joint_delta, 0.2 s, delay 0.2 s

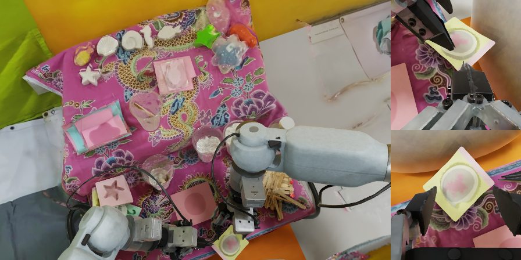R joints -17 51 -45 96 -14 21 -78, 245 -61 57, -42 27 -87, 34 93 12, 61. L joints 44 -52 19 -91 1 -1 67, 247 -7 48, -29 -71 -64, -92 38 -1, 0. Camera 136 75 1062, 38 -14 -91, -35 -94 0

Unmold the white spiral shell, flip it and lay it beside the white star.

R510504458486489498538499 L503484509532512481489500
